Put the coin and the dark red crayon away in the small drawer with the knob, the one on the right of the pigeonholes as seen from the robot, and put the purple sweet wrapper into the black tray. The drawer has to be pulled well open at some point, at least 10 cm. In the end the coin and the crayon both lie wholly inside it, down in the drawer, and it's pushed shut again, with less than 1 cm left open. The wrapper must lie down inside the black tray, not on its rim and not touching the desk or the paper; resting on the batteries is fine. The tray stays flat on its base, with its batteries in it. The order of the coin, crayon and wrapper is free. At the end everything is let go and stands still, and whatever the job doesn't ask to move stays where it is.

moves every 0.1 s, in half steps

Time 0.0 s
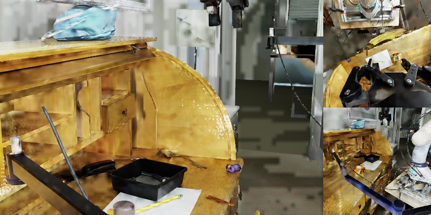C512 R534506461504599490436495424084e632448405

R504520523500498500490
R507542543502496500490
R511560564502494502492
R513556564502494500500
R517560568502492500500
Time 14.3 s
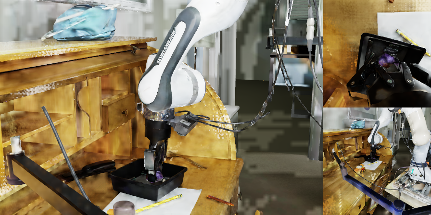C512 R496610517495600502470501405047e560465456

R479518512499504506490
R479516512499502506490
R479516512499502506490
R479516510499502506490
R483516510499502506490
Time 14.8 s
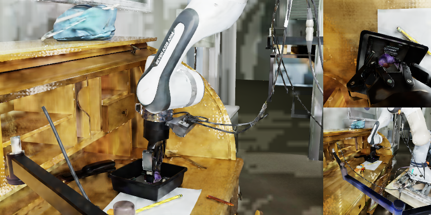C512 R494610517494600503469501405047e559466457

R487512507
R493508505
hold
hold
R502494498
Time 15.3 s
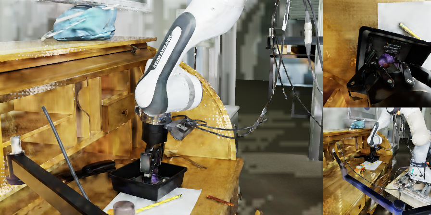C512 R493612519492600502468500405047e558468459

R502494496
R502496496
R502496496
R504496496
R504496496
R504496496
R504496496
R504496496500502500518
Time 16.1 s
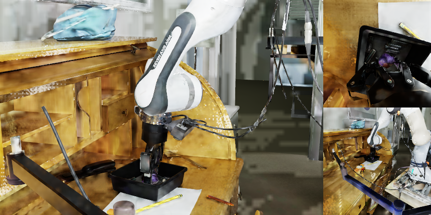C512 R492612519492600502469500405047e558468459

R504496496500502500518
R504496496500500500518
R504498496500500500512
R504500498
R502500498
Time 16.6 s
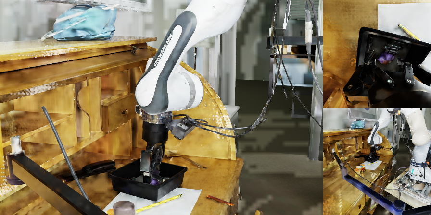C512 R493612518492600502469500405065e559467458

hold
hold
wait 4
R502466500
R504430500
R501394510504500502500
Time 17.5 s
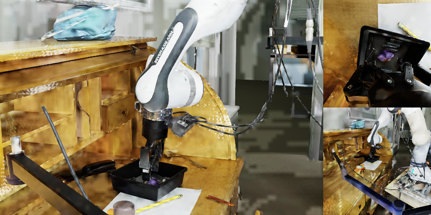C512 R492608519490599503468500405065e561465457

R502370516506500505500
R494358536513498511500
R486358553518496518500
R481362566522494523500
R475368578525494527500
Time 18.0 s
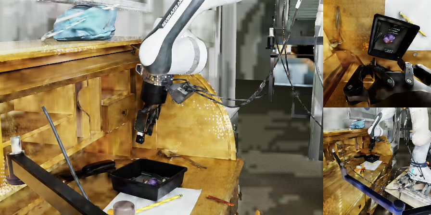C512 R487581528477597513469505405065e571456452

R475378582529494531483
R473386578530494536483
R474392574530494538486
R476396572532494540495
R487428549523496527500
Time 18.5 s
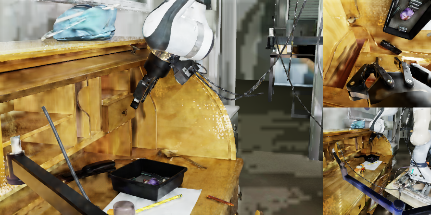C512 R481559543454584530469516407048e578452451

R495462526513496513500
R497488508506498505500
R496500500
R496502500
R496502500
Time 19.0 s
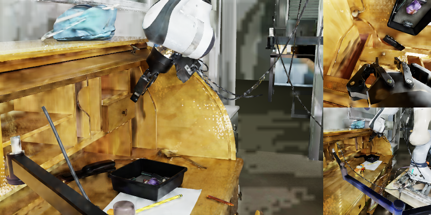C512 R481556545451580533469519407048e579451451

hold
hold
hold
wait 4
R483526510
R470552521
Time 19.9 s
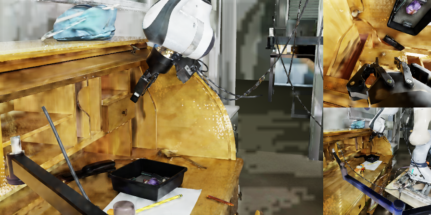C512 R481557545451580533469519407048e579452452

R469550523
R465554528
R462552532
R464544530
R465538528
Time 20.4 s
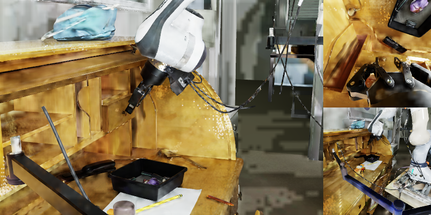C512 R477566547451581533469519407048e574457457

R469532525
R473526523
R478518518
R484510514
R487504511
